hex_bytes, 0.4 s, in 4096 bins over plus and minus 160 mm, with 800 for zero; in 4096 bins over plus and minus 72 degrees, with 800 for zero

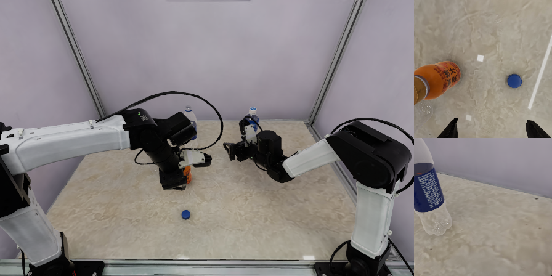R 108 532 604, -53 24 81, 85 8 53, 93. L -84 488 386, 22 95 20, 19 16 -97, 58. Camera 652, 0 65 76, 100 1 0

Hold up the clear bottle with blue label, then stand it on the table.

8C3B8760673186679F0038F361E62693E8D5A325E8
